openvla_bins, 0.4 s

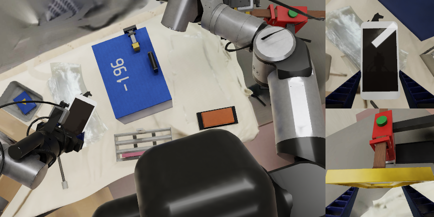R 232 -283 1012, 71 -12 70, 7 99 9, 86. L -287 62 1057, 22 -30 93, 91 41 -9, 78. Camera 1110, 0 -17 -99

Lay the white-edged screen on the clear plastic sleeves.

128 128 128 128 128 128 112 128 126 141 128 126 121 90
